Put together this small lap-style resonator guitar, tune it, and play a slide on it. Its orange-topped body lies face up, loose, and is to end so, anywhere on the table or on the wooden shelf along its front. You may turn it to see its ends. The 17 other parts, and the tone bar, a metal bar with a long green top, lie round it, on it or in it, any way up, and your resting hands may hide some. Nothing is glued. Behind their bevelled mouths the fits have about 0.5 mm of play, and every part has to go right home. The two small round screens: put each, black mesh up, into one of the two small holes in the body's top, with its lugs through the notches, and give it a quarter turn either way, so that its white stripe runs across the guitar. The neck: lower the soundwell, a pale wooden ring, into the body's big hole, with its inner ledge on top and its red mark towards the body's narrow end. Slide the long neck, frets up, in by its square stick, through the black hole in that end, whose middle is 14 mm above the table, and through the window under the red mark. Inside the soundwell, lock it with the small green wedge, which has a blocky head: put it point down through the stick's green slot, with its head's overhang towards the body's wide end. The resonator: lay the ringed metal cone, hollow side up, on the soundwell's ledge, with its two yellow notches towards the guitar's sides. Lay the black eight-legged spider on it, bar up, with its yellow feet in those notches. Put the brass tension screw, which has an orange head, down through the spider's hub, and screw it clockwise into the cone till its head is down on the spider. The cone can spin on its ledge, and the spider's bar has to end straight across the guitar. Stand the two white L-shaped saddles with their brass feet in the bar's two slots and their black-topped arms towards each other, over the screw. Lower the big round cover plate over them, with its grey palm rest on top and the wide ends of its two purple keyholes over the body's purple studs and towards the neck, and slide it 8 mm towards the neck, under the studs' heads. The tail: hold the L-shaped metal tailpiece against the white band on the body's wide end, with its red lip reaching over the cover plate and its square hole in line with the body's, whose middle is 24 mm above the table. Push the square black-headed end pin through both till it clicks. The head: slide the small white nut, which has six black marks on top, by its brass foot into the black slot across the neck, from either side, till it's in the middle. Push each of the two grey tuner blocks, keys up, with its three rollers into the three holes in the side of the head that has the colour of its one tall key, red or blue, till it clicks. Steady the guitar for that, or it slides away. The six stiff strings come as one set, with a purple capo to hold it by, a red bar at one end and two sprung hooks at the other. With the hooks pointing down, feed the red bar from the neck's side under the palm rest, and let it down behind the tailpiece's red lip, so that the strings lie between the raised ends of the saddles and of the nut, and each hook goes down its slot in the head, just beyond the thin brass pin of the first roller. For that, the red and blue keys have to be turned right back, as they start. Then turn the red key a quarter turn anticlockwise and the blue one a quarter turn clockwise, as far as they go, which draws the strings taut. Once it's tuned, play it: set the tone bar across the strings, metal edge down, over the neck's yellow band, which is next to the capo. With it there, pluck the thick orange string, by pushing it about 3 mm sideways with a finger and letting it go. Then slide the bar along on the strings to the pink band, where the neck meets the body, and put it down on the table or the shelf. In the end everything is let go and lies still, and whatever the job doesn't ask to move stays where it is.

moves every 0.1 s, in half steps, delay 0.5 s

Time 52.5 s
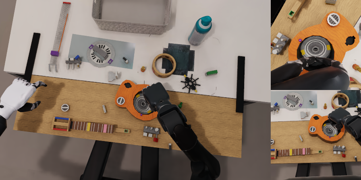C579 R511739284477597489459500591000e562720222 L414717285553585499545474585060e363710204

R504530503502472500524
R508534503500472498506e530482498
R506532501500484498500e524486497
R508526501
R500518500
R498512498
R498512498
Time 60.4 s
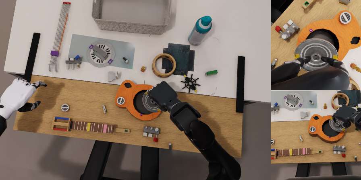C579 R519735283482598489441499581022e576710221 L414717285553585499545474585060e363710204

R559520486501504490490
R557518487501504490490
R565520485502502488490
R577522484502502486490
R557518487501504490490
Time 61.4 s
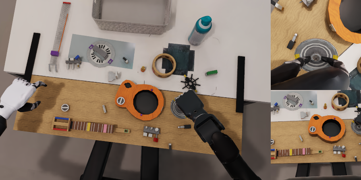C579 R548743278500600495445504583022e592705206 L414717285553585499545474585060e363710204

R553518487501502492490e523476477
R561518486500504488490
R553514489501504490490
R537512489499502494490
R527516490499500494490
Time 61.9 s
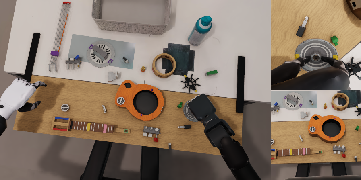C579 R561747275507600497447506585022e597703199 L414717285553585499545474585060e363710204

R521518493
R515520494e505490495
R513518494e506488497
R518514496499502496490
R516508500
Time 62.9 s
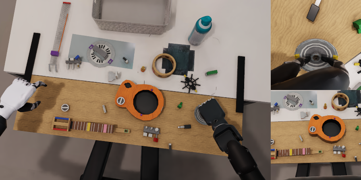C579 R574753273515599499449508586022e601698194 L414717285553585499545474585060e363710204

R502504498
hold
hold
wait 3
R498506502502500498490
R498510502504502499490
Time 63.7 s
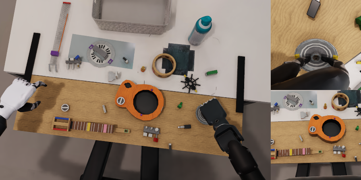C579 R576754273516599499450508586022e602699193 L414717285553585499545474585060e363710204

R496510503
R498512500
R498512502
R500508502
R500504500
R500504498
R500504498
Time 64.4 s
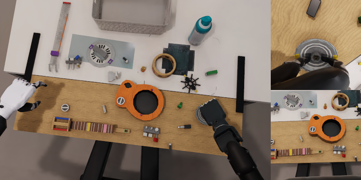C579 R576756273517599501450508586022e601699193 L414717285553585499545474585060e363710204

R500504498
R500504498
R500504498
R500504498
R500504498
R498504498498500500519
R500504498498500500519
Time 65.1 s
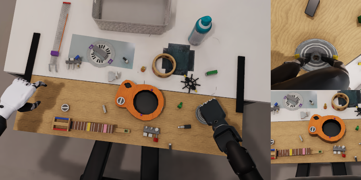C579 R576756273517599501450507587022e601700193 L414717285553585499545474585060e363710204

R498504500500500500515
R500500500
hold
hold
hold
R498492498
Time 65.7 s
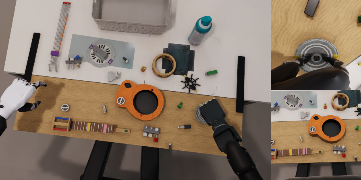C579 R576757273516599501451507587029e601700193 L414717285553585499545474585060e363710204

R498486498
R498466500
R498448502
R503456508
R506472511
R505486507
R503490504
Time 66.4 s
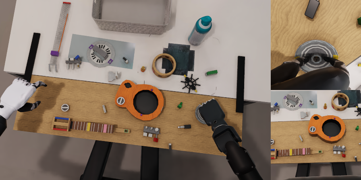C579 R575756272516599500450508586030e601700193 L414717285553585499545474585060e363710204

R503490504
R505490505
R503492504
R502494502
hold
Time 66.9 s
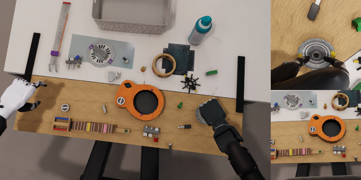C579 R575752272516599500450508586030e602698193 L414717285553585499545474585060e363710204

hold
hold
hold
R470496500498498502509
R441490498499498504509
R437490500501496506506
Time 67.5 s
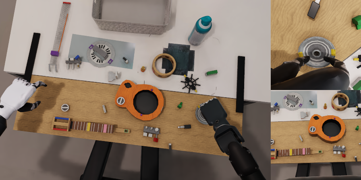C579 R575751273517599501450508587030e602697193 L414717285553585499545474585060e363710204

R432492501501496508500
R427492499501498508500
R417488499501494508500
R413488497501494508500
R415488499501496508500
R415488499501494508500
R415488499501494508500
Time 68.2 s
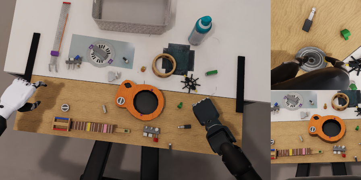C579 R565748272514599500451507587036e600699196 L414717285553585499545474585060e363710204

R413488499501494508500e456538534
R413488499501492510500e454540532
R415490499501494510500
R429492497499496508500
R439490500501496506500
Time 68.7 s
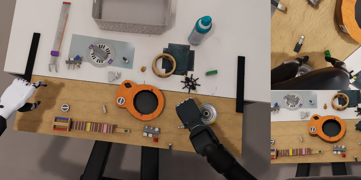C579 R547745272508600500449504586036e594704203 L414717285553585499545474585060e363710204

R451494498501496504500
R462496499e471524512
R476498499e478522505
R476502499
R481510496
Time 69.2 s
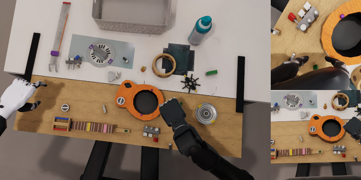C579 R530743271502600500447501585036e585711210 L414717285553585499545474585060e363710204

R480510499
R481510496
R481510496500500502500
R482510498e480522499
R486510498e481520496
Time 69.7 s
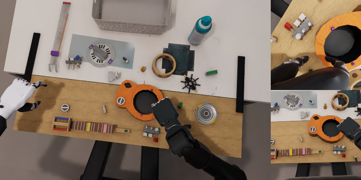C579 R524742271501600501446500584036e580714213 L414717285553585499545474585060e363710204

R490508497
R496504499
hold
hold
R500512498
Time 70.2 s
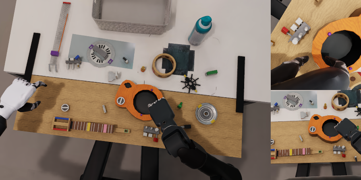C579 R520743271500600501446499584037e577717213 L414717285553585499545474585060e363710204

R499522496498500498500
R499526496
R497522496
R498514498
R496514499
R496514501
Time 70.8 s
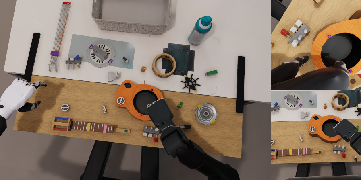C579 R520745271500600501446499584037e576718213 L414717285553585499545474585060e363710204

R498516498e491518489
R498514498e491518489
R496512497
R498508498
hold
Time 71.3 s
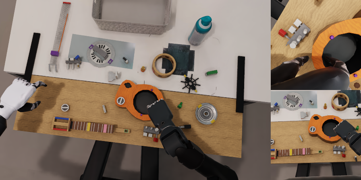C579 R520748270500600500447500584037e576720211 L414717285553585499545473585060e363710204

hold
hold
R498500502500498500461
R498500500500500500461
R498498500500500500482
